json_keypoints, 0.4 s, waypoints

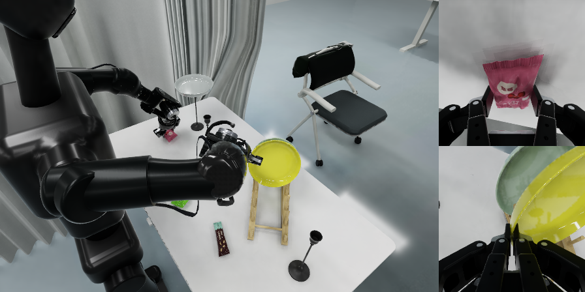R 492 -115 222, 58 23 -78, 42 -91 5, 5. L 401 409 18, 12 44 -89, -98 -8 -17, 54. Camera 41 -600 901, 41 61 -68, 83 -56 0
{"right": {"points": [422.5, -141.8, 316.0, 487.1, -103.2, 221.6, 497.8, -126.2, 223.0]}, "left": {"points": [386.5, 356.4, 125.2, 364.2, 405.6, 11.8, 437.3, 411.7, 24.5]}}

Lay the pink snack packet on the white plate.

{"right": {"points": [406.9, -114.2, 357.9, 474.5, -78.4, 264.9, 485.2, -94.9, 268.5]}, "left": {"points": [387.6, 357.3, 125.3, 368.1, 406.8, 12.3, 435.8, 412.5, 24.1]}}
